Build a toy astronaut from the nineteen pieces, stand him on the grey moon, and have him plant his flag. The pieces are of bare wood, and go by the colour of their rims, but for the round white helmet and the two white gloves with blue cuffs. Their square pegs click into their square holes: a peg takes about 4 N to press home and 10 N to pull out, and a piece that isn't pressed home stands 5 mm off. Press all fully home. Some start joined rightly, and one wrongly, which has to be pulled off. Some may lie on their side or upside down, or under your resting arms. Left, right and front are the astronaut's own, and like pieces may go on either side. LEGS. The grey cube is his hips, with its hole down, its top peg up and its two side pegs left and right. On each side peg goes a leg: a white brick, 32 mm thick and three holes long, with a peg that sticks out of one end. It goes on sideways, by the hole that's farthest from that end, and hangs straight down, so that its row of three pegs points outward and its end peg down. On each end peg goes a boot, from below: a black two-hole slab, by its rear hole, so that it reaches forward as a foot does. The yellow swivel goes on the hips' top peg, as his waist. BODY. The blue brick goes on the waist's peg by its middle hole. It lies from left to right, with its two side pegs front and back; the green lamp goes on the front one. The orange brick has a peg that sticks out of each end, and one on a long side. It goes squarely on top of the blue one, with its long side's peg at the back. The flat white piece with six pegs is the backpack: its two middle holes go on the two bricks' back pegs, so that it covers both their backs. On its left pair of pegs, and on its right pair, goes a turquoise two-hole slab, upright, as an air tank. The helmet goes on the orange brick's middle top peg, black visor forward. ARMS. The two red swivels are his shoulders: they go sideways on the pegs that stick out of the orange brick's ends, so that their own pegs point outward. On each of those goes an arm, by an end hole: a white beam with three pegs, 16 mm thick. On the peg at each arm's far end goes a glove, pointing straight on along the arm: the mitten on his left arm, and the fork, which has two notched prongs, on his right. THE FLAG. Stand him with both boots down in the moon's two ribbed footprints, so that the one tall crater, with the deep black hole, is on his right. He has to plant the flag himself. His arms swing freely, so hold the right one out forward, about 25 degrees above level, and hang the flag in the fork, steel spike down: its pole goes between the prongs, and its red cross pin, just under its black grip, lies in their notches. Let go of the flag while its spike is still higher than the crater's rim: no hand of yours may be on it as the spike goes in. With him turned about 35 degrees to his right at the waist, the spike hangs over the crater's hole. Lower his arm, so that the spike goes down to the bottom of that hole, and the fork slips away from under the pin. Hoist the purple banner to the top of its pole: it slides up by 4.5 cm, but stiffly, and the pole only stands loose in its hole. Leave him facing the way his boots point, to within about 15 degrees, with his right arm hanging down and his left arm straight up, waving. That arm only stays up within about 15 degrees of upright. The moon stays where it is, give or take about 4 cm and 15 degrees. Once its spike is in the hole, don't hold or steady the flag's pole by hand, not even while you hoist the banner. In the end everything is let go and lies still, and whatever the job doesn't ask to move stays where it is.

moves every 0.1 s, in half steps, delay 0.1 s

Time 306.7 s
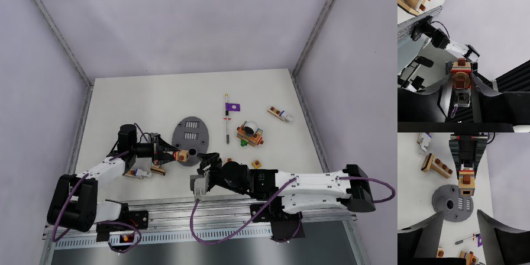C560 R497694333418533547505423563060 L480699344598518510508423563031

R452486527503496511500
R454474524504496513500
R460466525504500513500
R462464525504502513500
R465462525504502513500
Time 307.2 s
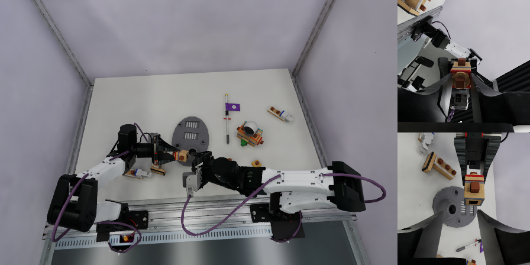C560 R492700337418537545501424565060 L480699343598518510508423563031

R467458525506502514500
R469456525506502514500
R469456525506502514500
R467458525506502514500 L503496499
R467456521506500514500 L504496497
